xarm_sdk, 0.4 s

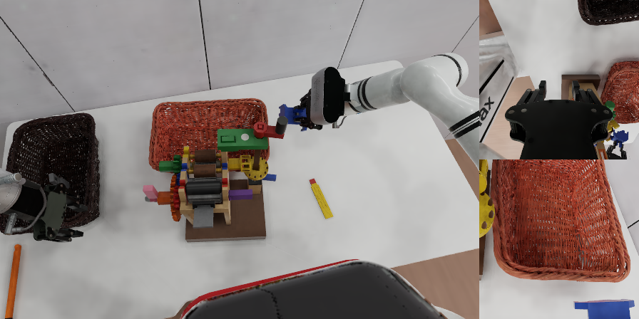R 511 -194 157, 45 35 -82, 89 -21 40, 22. L 326 279 248, -4 -26 -97, 99 -17 0, 38. Camera 112 38 792, 44 -10 -89, -21 -98 0
right.set_servo_cartesian([511.4, -193.8, 157.1, 154.0, -24.1, 88.2])
right.set_gripper_position(315)
left.set_servo_cartesian([326.1, 278.5, 248.5, 179.9, 15.1, 80.2])
left.set_gripper_position(554)

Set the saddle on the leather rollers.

right.set_servo_cartesian([532.2, -106.3, 225.5, 148.9, -30.3, 95.6])
right.set_gripper_position(0)
left.set_servo_cartesian([326.0, 278.5, 248.5, 180.0, 15.1, 80.1])
left.set_gripper_position(558)
